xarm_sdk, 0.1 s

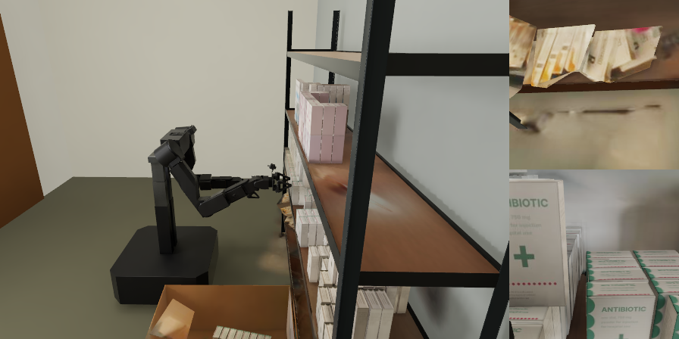R 774 -245 165, 100 -1 2, -1 -100 0, 94. L 599 277 -138, 83 11 -55, 4 -99 -13, 99. Base. Camera 620 -1938 854, -2 94 -34, 100 2 0
right.set_servo_cartesian([774.5, -244.8, 164.8, -2.6, -88.8, -178.2])
right.set_gripper_position(803)
left.set_servo_cartesian([599.5, 276.8, -138.0, -166.2, -55.6, -9.1])
left.set_gripper_position(844)
base.move(0.0, 0.0, 0.0)

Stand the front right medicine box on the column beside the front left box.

right.set_servo_cartesian([770.5, -266.5, 152.8, -3.6, -88.4, -177.9])
right.set_gripper_position(809)
